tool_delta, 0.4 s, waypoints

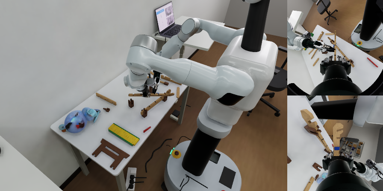R 71 822 929, -16 43 -89, 25 -85 -46, 34. L 33 810 906, 26 83 50, 10 49 -87, 26. Camera 962, 0 67 74, 100 0 0

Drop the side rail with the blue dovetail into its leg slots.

R500500500500500500466 L501500510500500500501
